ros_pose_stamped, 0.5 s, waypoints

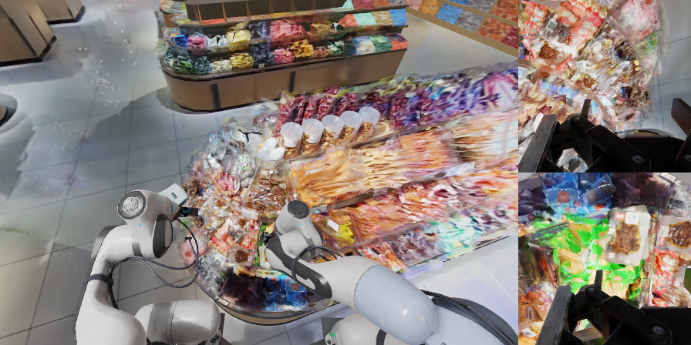R 306 -1 274, 8 15 -99, -5 99 14, 87. L 344 367 443, 45 -1 -89, -3 100 -3, 88. Camera -94 57 1214, 65 2 -76, 4 -100 0
right_pose: {position: {x: 0.3059, y: -0.0008, z: 0.2745}, orientation: {x: -0.023, y: 0.996, z: 0.073, w: 0.043}}
right_gripper: {position: 0.0874}
left_pose: {position: {x: 0.3439, y: 0.3667, z: 0.4433}, orientation: {x: -0.015, y: 0.972, z: -0.009, w: 0.232}}
left_gripper: {position: 0.0880}

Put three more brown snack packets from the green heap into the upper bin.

right_pose: {position: {x: 0.2960, y: 0.0183, z: 0.1553}, orientation: {x: -0.015, y: 0.994, z: 0.110, w: 0.001}}
right_gripper: {position: 0.0880}
